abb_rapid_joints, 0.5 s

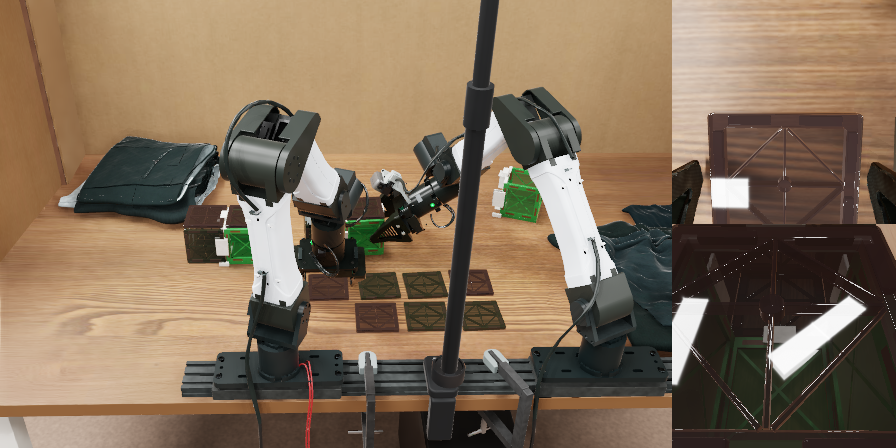R joints 26 132 83 -10 -52 -53, 387 81 42, -5 84 -54, 100 7 1, 78. L joints -23 83 30 -19 -8 -22, 248 172 16, 34 1 -94, 1 -100 0, 86. Camera -862 171 862, 84 -1 -54, -1 -100 0
T_ROB_R: MoveAbsJ [26.5,131.7,82.5,-10.1,-51.9,-53.5], vmax, fine, tool0;
T_ROB_R: g_MoveTo 77.6;
T_ROB_L: MoveAbsJ [-23.1,83.5,30.2,-18.9,-7.9,-21.8], vmax, fine, tool0;
T_ROB_L: g_MoveTo 85.8;

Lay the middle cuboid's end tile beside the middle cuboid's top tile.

T_ROB_R: MoveAbsJ [26.2,131.5,82.4,-10.0,-51.9,-53.6], vmax, fine, tool0;
T_ROB_R: g_MoveTo 68.1;
T_ROB_L: MoveAbsJ [-21.7,76.1,35.7,-22.1,-8.7,-21.0], vmax, fine, tool0;
T_ROB_L: g_MoveTo 86.1;
